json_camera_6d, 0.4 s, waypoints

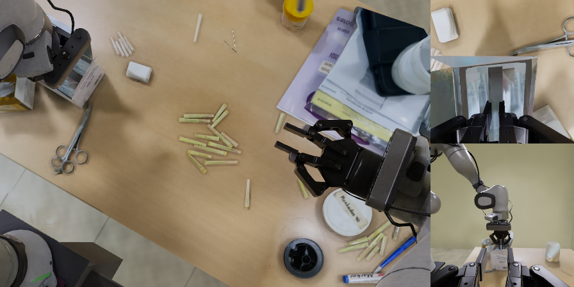R 117 -9 794, -90 -43 9, 43 -88 18, 30. L -336 -167 1050, -1 20 98, -53 83 -17, 13. Camera 1095, 0 -20 -98
{"right": {"position": [0.117, -0.009, 0.794], "rotation": [0.000, -0.201, -0.980, 0.434, -0.882, 0.181], "gripper": 0.030}, "left": {"position": [-0.336, -0.167, 1.050], "rotation": [0.850, 0.518, -0.098, -0.527, 0.833, -0.169], "gripper": 0.013}}

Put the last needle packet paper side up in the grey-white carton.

{"right": {"position": [0.117, -0.009, 0.794], "rotation": [0.000, -0.201, -0.980, 0.434, -0.883, 0.181], "gripper": 0.030}, "left": {"position": [-0.334, -0.167, 1.054], "rotation": [0.851, 0.515, -0.105, -0.526, 0.834, -0.167], "gripper": 0.000}}
